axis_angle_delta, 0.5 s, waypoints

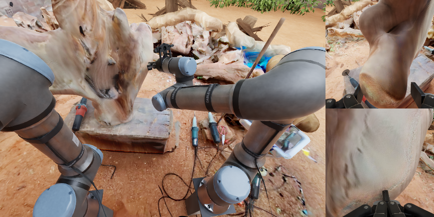R 633 -38 455, 78 47 -42, 52 -86 0, 0. L 422 551 461, 62 -60 -50, -69 -72 0, 79. Camera -100 6 891, 66 -13 -74, -12 -99 6

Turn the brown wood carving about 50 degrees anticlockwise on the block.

right position: -0.2 0.0 -0.1; rotation: 0.04 -0.01 -1.00 0.5
left position: 0.2 0.1 0.0; rotation: 0.24 -0.12 -0.96 0.4; gripper: 7.9
